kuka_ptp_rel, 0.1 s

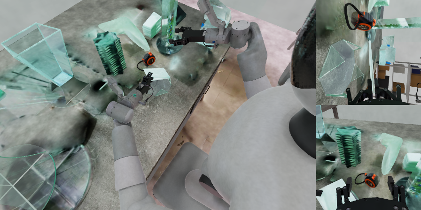R joints -6 11 32 -127 1 49 48, 458 -323 245, 93 25 -29, 26 -96 2, 71. L joints -33 12 45 -74 -122 40 21, 465 -150 106, 20 -92 -33, 7 -32 94, 4. Camera 148 207 711, 30 -39 -87, -79 -61 0

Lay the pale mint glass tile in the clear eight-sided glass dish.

L: PTP_REL {A1 0.38, A2 -0.32, A3 0.69, A4 2.02, A5 2.10, A6 0.23, A7 -2.81}
L: GRIP(0.0)
